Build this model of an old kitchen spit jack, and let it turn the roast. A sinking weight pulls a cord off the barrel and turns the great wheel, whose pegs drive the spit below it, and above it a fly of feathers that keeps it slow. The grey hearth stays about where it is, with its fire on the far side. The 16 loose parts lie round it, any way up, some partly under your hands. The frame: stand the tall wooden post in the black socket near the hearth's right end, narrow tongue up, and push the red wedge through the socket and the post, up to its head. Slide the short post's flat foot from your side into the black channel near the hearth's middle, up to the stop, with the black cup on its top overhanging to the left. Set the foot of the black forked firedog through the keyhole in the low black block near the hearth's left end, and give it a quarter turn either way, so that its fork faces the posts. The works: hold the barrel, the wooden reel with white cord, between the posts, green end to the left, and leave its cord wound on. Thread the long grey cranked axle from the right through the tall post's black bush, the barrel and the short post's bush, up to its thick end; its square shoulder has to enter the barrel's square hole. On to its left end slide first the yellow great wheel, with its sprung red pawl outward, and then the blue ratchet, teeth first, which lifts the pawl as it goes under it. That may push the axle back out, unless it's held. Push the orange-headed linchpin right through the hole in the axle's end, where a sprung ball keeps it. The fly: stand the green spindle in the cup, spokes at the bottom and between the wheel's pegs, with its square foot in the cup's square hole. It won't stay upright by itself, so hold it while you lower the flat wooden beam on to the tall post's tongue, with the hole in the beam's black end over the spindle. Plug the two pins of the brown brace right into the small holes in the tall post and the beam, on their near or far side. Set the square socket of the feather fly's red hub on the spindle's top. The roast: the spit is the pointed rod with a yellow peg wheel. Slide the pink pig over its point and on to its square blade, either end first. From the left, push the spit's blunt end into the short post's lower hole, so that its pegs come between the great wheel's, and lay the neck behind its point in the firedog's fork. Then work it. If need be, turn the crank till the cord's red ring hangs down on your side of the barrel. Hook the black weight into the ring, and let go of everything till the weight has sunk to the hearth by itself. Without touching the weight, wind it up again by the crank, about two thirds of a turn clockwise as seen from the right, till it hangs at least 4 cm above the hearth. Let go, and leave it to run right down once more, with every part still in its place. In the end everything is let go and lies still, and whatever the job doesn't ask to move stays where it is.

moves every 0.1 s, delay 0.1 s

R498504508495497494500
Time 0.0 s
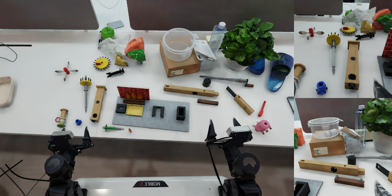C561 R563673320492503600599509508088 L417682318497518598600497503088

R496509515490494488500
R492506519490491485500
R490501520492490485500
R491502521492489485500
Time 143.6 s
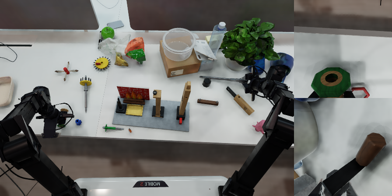C561 R610707386484571568510570429025 L386714336500600500400500498021

hold
R501489499 L499488500
R501478499 L499477499
R500469499 L500470498
R499463501 L500470496
R497473501503500502490 L500482496
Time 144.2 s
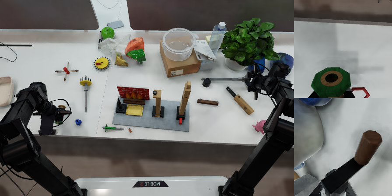C561 R612703385486574566512568427024 L386707337499600502400499498021

R495485501503500503490 L500493496
R495492502502500504490 L500500497
R495493503502499504490 L500500498
R495492502502499504490 L499500498
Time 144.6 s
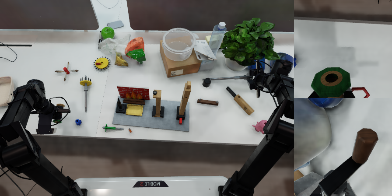C561 R612698385488574567512568427022 L386703337499600502400499498021

R495493503503499504490 L499500498
R495493503503499503490
R497494503502499502490
R498495502
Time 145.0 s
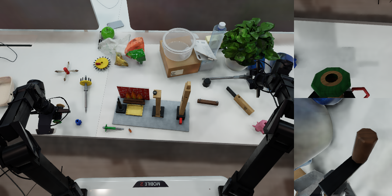C561 R612698385485573567511569428022 L386703336499600501400499498021

R499496501
R500498501
hold
hold
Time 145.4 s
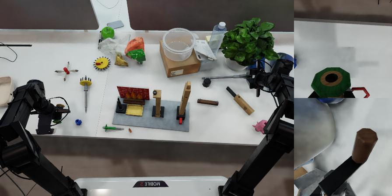C561 R611697385485572568511569429022 L386703336499600501400499498021

hold
R498490496501500501490 L515497499501506501490
R496481492503500502490 L529494498501512503490
R496479491503500502490 L533493499502513503490
R495482488503500503490 L532493499502514504490
R495484485502500503490 L533493498502514504490
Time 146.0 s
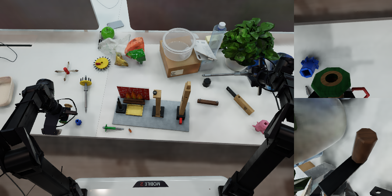C561 R609689383483569571511573432022 L396701335497600502401497511021

R496485486502500503490 L531493499502513504490
R495484486504499503490 L531493499502513504490
R493485483504499504490 L532493499502515504490
R494486485504499504490 L530494499502514504490
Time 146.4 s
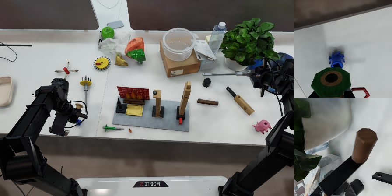C561 R608682378481565574508576435022 L408698334492600505404491528021

R494485485505499503490 L530494498502513504490
R493486482506499504490 L533493497502514504490
R494488484506499504490 L531493498502513503490
R494488484506498503490 L531494497502513503490
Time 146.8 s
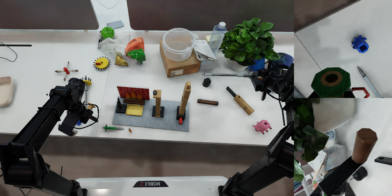C561 R605677372478560577505579439022 L419695334489599509411487543021

R493489482506498503490 L532493497503513504490
R492489482506498503490 L533493498503513504490
R492490482507498503490 L532493498503513504490
R492491480507498503490 L534492499503514504490
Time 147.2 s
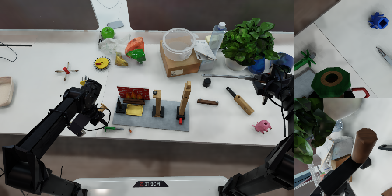C561 R603671365474552581503585447022 L433693333487598514422481560021

R492492481506498503490 L532492499503512503490
R492493481507498503490 L532492499504512503490
R491495479507497503490 L533493498504514504490
R492496481507497503490 L531494499503513503490
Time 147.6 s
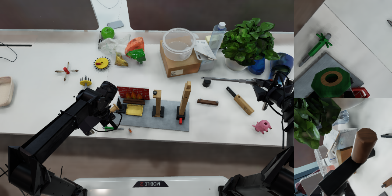C561 R600668357471544585501589454022 L446689332486597521435475572021

R492497480507497502490 L531494499503513503490
R491499478507497502490 L534493499504514504490
R491500480507497502490 L533493499504513503490
R491503481507496502490 L533493499504513503490
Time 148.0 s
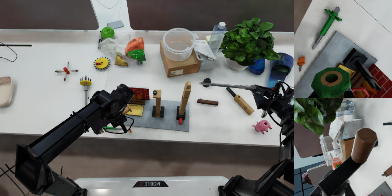C561 R597666349467536587499592461022 L457687331487596526447471580021

R492507480507496502490 L534492499504513503490
R492508480506497502490 L534493499504513503490
R493512483506497501490 L534493499504514503490
R493515485506497500490 L535492499505515503490
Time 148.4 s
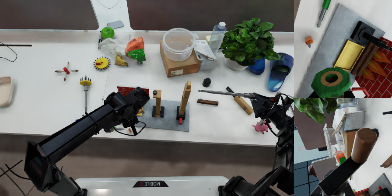C561 R594668341464527589498595470022 L472684331490594533464465587021

R494517486505497501490 L533492498505514503490
R493511492503498500490 L533492499505513503490
R491507497 L535492500505514503490
R490506499501499500490 L535493499505514502490
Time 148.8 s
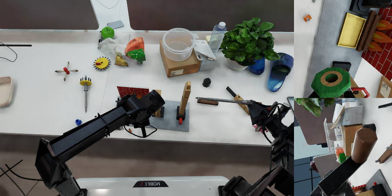C561 R591672337461522590498597475022 L485681330494592540481460590021

R490506500 L535493499505514502490
R491504501 L537492500506514502490
R492503502 L535492500506513502490
R496504501 L530493502505512501490
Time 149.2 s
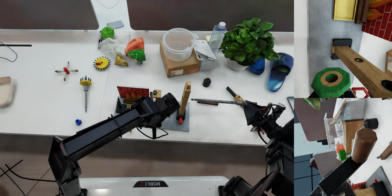C561 R587673336460521589498597476022 L498678329500589545498455589021

R500505501 L524494505505509501490
R502505500 L521495507504508501490
R501504500 L517496505503506500490
R501505500 L510498507502503500490
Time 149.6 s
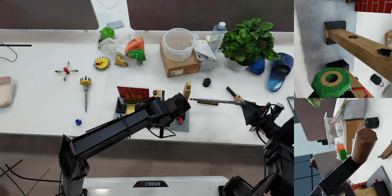C561 R586673337460521589498597477022 L506676330504588548509452587021

R501505500 L506498509
R501504500 L504499510
R501502501 L503500510
L503500509
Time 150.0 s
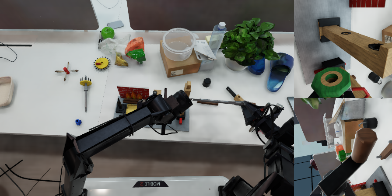C561 R586674336461522589498597476022 L508676333505587549510451587021

L503500509
L503500507
L503501504
L503501501
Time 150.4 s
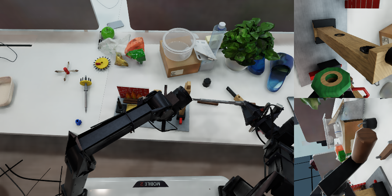C561 R586674337461522589498597476022 L508676336504587549510451587021

L503500501
L503500501
L503500501
L502501500
hold
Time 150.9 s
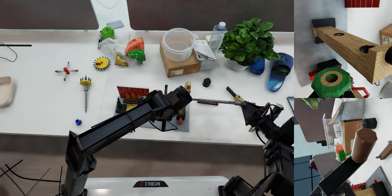C561 R586674337461522589498597475022 L508676336505587549510451587021

hold
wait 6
L501499501
L501499503501501500490
R499500500500499500490 L501499504
